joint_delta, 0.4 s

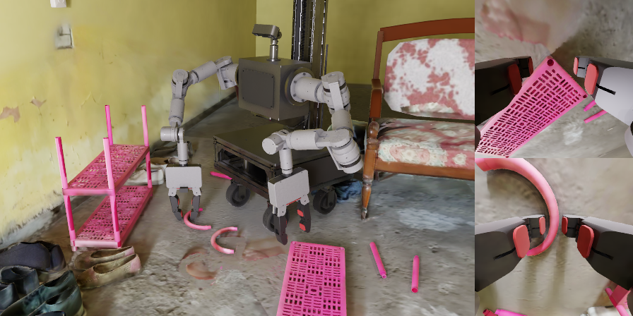R joints -18 97 -35 -46 101 54 -3, 388 -197 16, 0 0 -100, 84 -54 0, 49. L joints 23 44 10 -118 110 -79 -165, 158 371 116, -15 4 -99, -99 6 15, 106. Camera 1239 1547 1042, -52 -78 -34, -83 56 0

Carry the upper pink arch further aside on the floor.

R492502500510499498496460 L500500500500500500500499
